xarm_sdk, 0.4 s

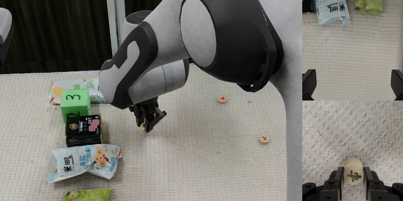R 522 -33 43, -1 0 -100, -71 -70 0, 22. L 340 250 312, 2 -1 -100, -100 -2 -2, 85. Camera -131 -27 800, 70 -3 -72, -4 -100 0
right.set_servo_cartesian([522.4, -33.5, 43.1, 179.7, 0.3, -45.2])
right.set_gripper_position(221)
left.set_servo_cartesian([340.3, 249.7, 312.0, -179.0, -0.8, -88.9])
left.set_gripper_position(849)

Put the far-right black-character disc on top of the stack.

right.set_servo_cartesian([522.3, -33.4, 42.8, 179.7, 0.3, -45.2])
right.set_gripper_position(621)
